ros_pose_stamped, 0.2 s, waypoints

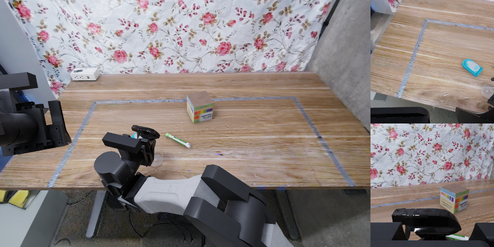R 396 154 126, 95 -30 0, -30 -95 2, 28. L 294 361 254, 70 16 -69, 22 -98 0, 74. Camera 7 30 615, 69 0 -72, -1 -100 -2
right_pose: {position: {x: 0.3963, y: 0.1536, z: 0.1257}, orientation: {x: 0.699, y: -0.103, z: 0.698, w: 0.114}}
right_gripper: {position: 0.0282}
left_pose: {position: {x: 0.2939, y: 0.3612, z: 0.2537}, orientation: {x: -0.914, y: -0.102, z: -0.389, w: 0.045}}
left_gripper: {position: 0.0736}

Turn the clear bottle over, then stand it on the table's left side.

right_pose: {position: {x: 0.3940, y: 0.1441, z: 0.1459}, orientation: {x: 0.701, y: -0.088, z: 0.701, w: 0.097}}
right_gripper: {position: 0.0000}
left_pose: {position: {x: 0.2939, y: 0.3585, z: 0.2527}, orientation: {x: -0.913, y: -0.100, z: -0.392, w: 0.043}}
